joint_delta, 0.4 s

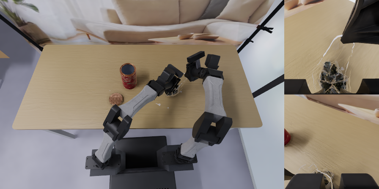R joints -18 103 93 -41 -33 -33, 448 -292 176, 67 36 -65, 46 -89 -1, 3. L joints -45 126 108 -20 6 0, 407 -205 119, 48 -63 -61, -76 -65 7, 31. Camera -6 5 905, 42 -3 -91, -5 -100 1

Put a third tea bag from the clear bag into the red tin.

R500500500500500500498 L524569487718648540500
